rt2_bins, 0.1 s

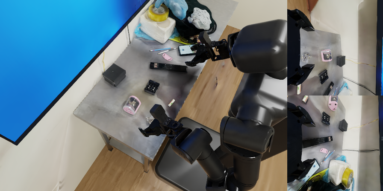R 356 -231 130, 79 12 -60, 15 -99 -1, 107. L 365 230 136, 81 -12 -58, -14 -99 1, 107. Camera 174 574 1059, 25 -43 -87, -87 -50 0

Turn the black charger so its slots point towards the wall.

0 130 132 126 127 134 128 0 128 128 128 128 128 128 0
